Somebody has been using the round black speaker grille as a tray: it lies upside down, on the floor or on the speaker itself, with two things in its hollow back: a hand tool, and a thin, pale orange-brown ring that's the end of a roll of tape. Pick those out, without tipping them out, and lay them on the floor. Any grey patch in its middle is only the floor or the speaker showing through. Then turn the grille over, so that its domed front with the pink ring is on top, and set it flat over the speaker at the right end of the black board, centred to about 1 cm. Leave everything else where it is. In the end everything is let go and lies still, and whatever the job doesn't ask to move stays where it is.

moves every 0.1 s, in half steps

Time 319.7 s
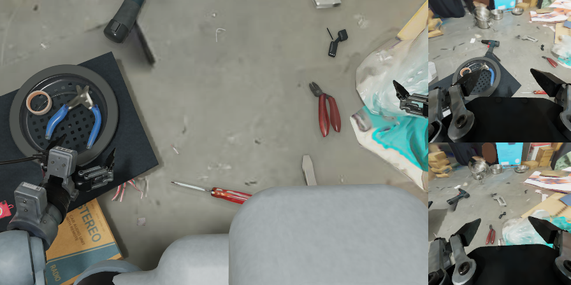C577 R602756346476559577596502529102e641709199 L442756311523558578597496474101e444709164

L490506512498504501460
L480512526497508503460
L461522551491518508460
L447534568487528511475e336490603
L440538581483536516487e313460630
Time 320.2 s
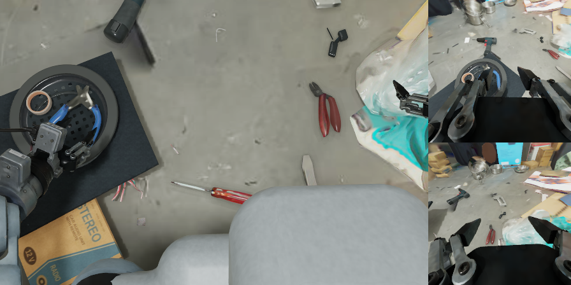C577 R602756346476559577596502529102e641709199 L435760321532565569591499459052e420709180

L437546574478540519495
L438548572479540517500
L436550571479538517500
L444552559481532515500e409402651
L450548550485526515500e434398637
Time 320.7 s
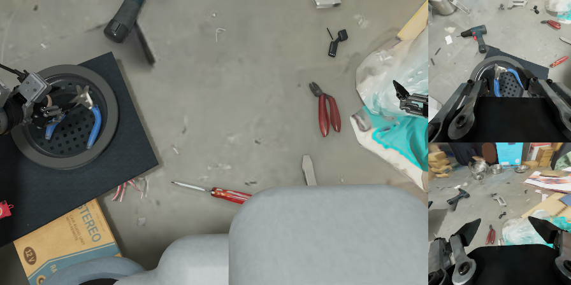C577 R602756346476559577596502529102e641709199 L424770337541578546573502432049e390692214

L460554532487520511500
L466550526489516509500
L477552516492510506500
L489550518495508503500
L495542509
